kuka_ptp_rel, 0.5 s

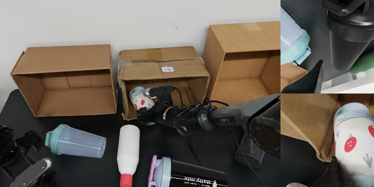R joints 33 137 -81 -3 -14 18, 482 24 46, 64 45 -62, 39 -89 -24, 65. L joints 7 87 -36 27 32 114, 268 373 120, 25 28 -93, -75 66 0, 99. Camera 15 44 635, 68 1 -73, -2 -100 -3

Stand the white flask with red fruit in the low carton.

R: PTP_REL {A1 -0.01, A2 0.06, A3 0.19, A4 0.02, A5 -0.33, A6 -0.03}
R: GRIP(50.9)
